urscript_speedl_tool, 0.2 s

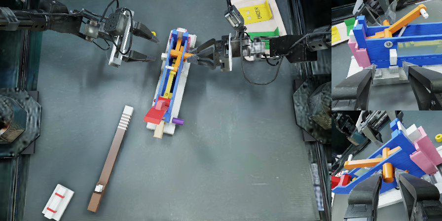R 62 749 335, -97 23 3, 18 65 74, 15. L -37 762 360, 93 32 -20, -23 7 -97, 39. Camera 874, -1 97 24, 100 1 0

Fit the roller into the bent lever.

speedl(in_tool([0.000, 0.000, 0.000, 0.00, 0.00, 0.00]), a=5) # right
rq_move(255) # right
speedl(in_tool([0.001, -0.053, -0.106, 0.23, -0.06, 0.06]), a=5) # left
rq_move(88) # left
